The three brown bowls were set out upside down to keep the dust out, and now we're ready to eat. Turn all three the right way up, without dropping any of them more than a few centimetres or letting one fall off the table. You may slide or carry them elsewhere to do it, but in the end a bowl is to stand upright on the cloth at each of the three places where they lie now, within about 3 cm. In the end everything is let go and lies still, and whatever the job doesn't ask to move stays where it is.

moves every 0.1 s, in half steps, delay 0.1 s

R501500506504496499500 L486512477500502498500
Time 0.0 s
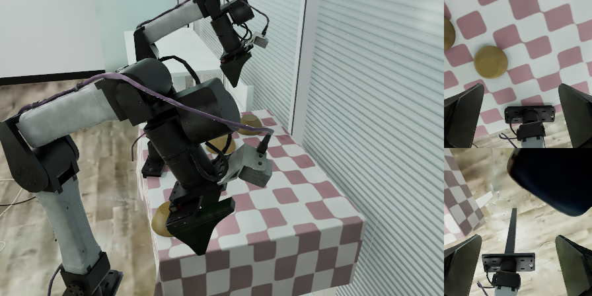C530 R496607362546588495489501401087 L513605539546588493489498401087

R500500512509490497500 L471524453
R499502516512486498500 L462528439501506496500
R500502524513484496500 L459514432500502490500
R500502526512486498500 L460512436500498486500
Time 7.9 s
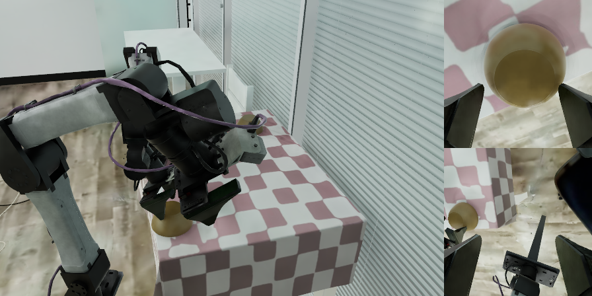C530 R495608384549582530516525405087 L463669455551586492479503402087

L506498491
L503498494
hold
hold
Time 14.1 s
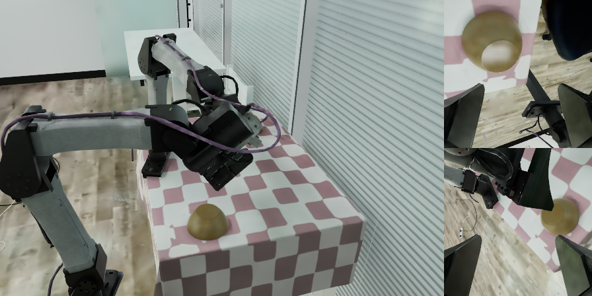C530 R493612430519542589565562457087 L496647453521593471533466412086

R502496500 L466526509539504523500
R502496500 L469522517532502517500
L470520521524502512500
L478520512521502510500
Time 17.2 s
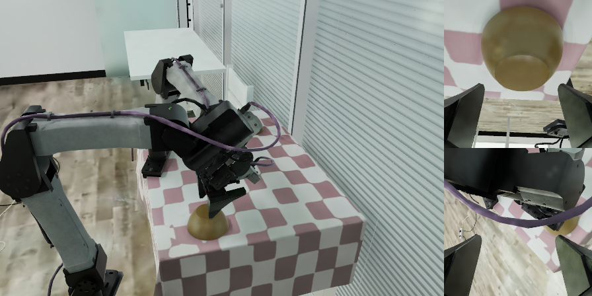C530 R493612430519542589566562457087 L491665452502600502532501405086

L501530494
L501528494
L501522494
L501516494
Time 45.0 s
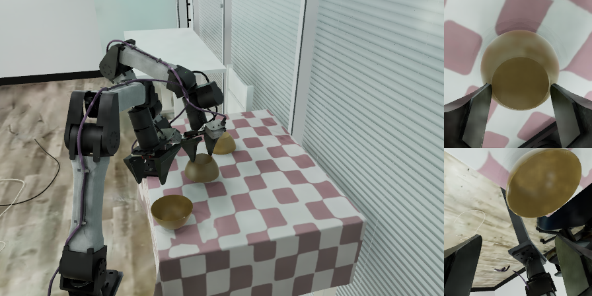C530 R451654463522596486584474453086 L484662508528589463425496434068

L516510487494498487490
L516506487494498487490
L514500486494500487490
L512500488496500489490
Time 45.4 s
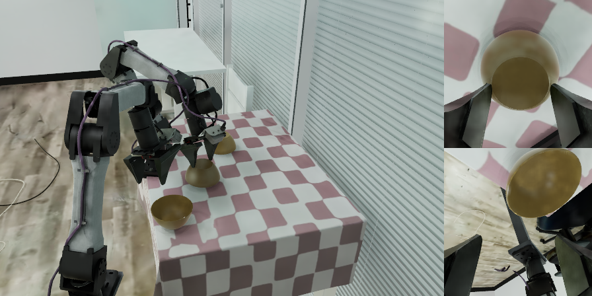C530 R451654463522596486584474453086 L484665508530588463426497433068

L512502488496502489490
L510502489496502489490
L508504489497502491490
L508504491497502491490
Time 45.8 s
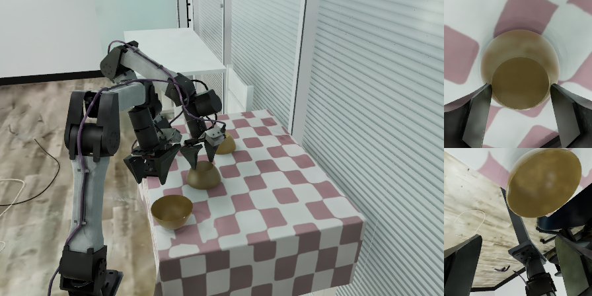C530 R451654463522596486584474453086 L485667507531587463426498433068

L506502491497500493490
L505500493497500493490
L503500492497500493490
L503502492499502494490
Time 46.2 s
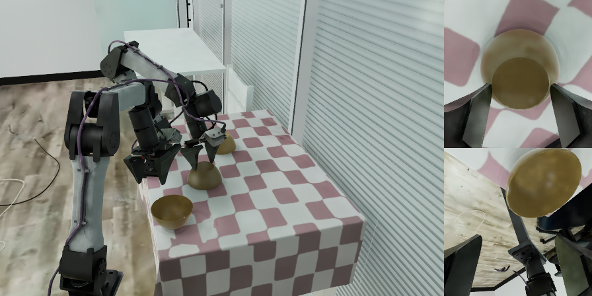C530 R451654463522596486584474453086 L485667507532587462426498433068

L503502494
L503500494
L501500494
L501502494
L503502494
L501502496
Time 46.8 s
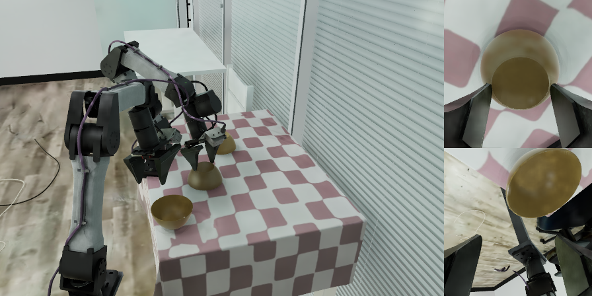C530 R451654463522596486584474453086 L486667507532587462426499433068

hold
L501502496499502496520
L501502496499500496520
L501502496499500496518
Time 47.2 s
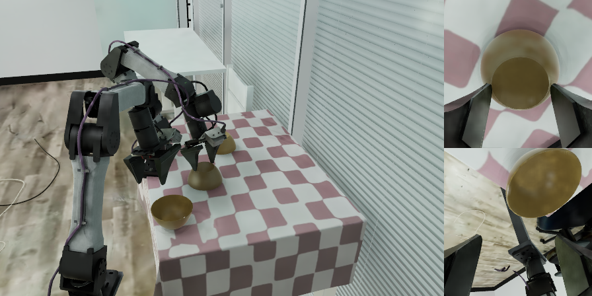C530 R451654463522596486584474453086 L485668507532587462426499433077

L505494497
L507490495
L505490497
L504492499
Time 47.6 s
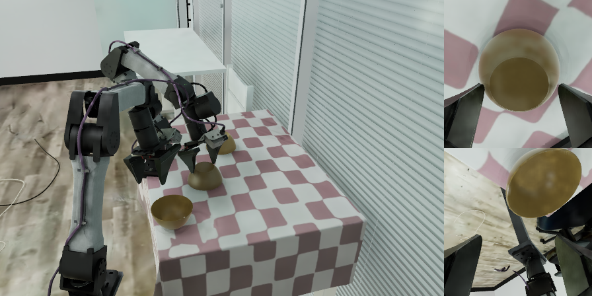C530 R451654463522596486584474453086 L485668506533587462425499433087

L502470498
L502448500
R508498512512498500500 L507422505496500501500
R517498521525496498500 L512406510493500503500
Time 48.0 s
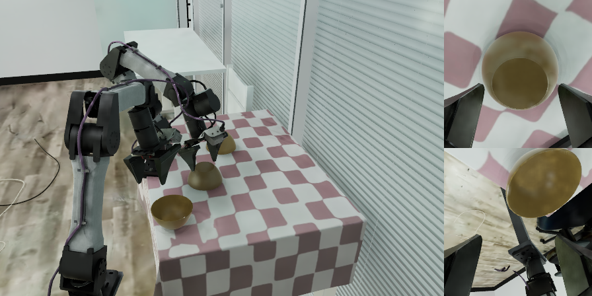C530 R451654463522596486584474453086 L486664506535585461426500433087

R518494525529496499500 L506424515495500507500
R532478552539494498500 L508446524490502512500
R550464575545496497500 L513464529483504515500
R562462590549496498500 L525466533477504516500
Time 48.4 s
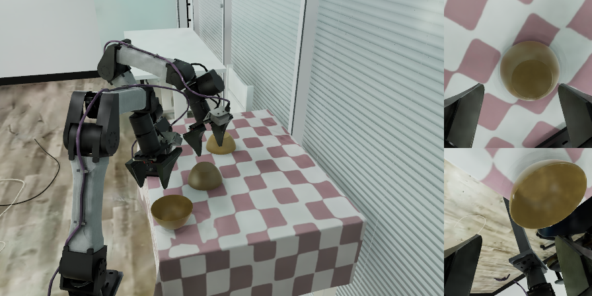C530 R453658466523597491585476454086 L492652509539583460429499429087

R550460577541496497500 L514472514480510513500
R549464583539494498500 L517472507478514509500
R550472588535492498500 L521476508478514509500
R561478597535494500500 L533476520476510510500
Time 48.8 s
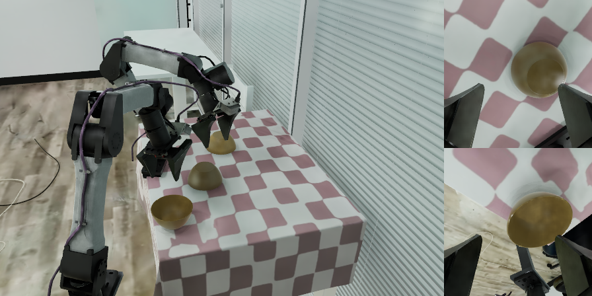C530 R460655474524597506585482451086 L497649514537581454431490428087

R551486582529494499500 L526478515479510507500
R551488582529494499500 L525478510479510507500
R552484586529494499500 L527480511477510506500
R562482600533494497500 L537480518474506508500
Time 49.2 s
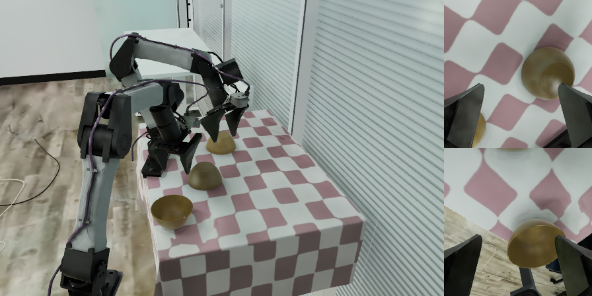C530 R468656485525596515586486451086 L505647520535578448432483428087

R555482584531494499500 L528484513477506506500
R554488578531494499500 L527482511475506506500
R552488580533492499500 L525482510471506505500
R554488588537492498500 L530482515470504507500
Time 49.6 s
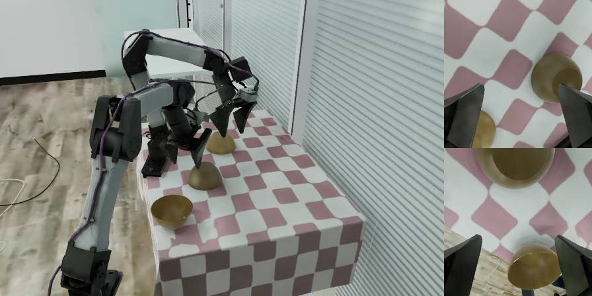C530 R474657493525594523586490450086 L511646524536575444434478429087

R553486584535494496500 L525486510472504508500
R541482568531494497500 L512486500477506506500
R534484561529494497500 L503486494475506506500
R530488554527494496500 L501486494472504508500
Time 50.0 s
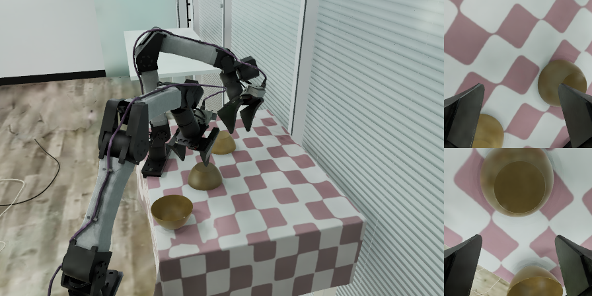C530 R479659501524592531587494451086 L516645528535571439434472430087

R530492552527496496500 L501488496472502508500
R527500545523496496500 L501488494472502508500
R526506539521496497500 L499486492474502508500
R524506537518496499500 L499486492474502508500
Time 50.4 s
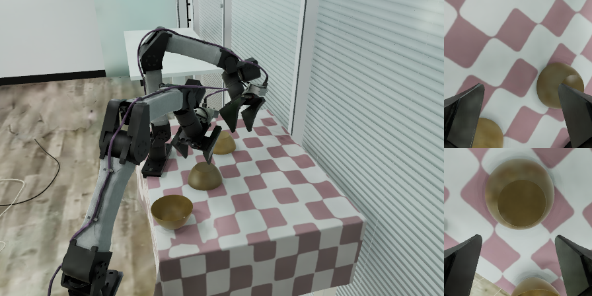C530 R481660504525589537587496451086 L518645529535567434435466432087

R524504537518496499500 L499486494475502506500
R524504537519496497500 L497488495474500508500
R523500532517496497500 L497486493479502507500
R520496528516496499500 L495486491481502505500
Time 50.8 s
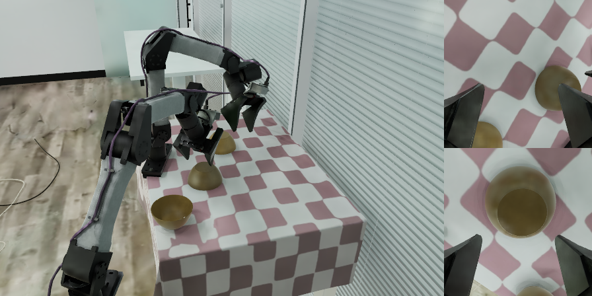C530 R482662506525589539587497452086 L519645530535564431436463433087

R518490525516498499500 L494486489483502505500
R518490523514498498500 L493488491485502506500
R516486523512498498500 L493488491485502506500
R516482523514498498500 L493490493487502506500
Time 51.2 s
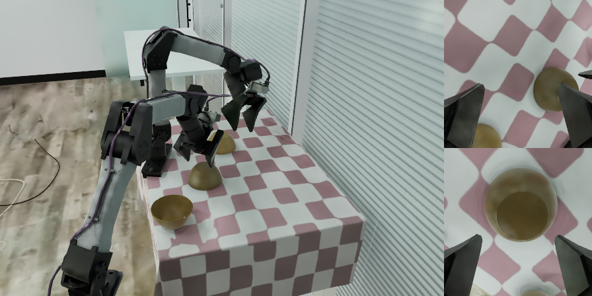C530 R483663507524588540588498452086 L519645529534562429436461434087

R515484521512498498500 L493494493491502505500
R511486518511498498500 L493496495493500503500
R506488513507498497500 L496498497
R501492508
